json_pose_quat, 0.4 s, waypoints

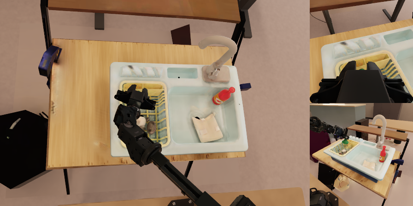R 360 134 129, 72 -31 -62, -36 -93 5, 17. Camera 158 244 775, 25 -22 -94, -10 -97 20
{"arm": {"position": [0.360, 0.134, 0.129], "rotation": [0.103, 0.888, -0.151, 0.423], "gripper": 0.017}}

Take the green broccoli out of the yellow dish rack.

{"arm": {"position": [0.346, 0.157, 0.164], "rotation": [0.095, 0.933, -0.097, 0.334], "gripper": 0.000}}
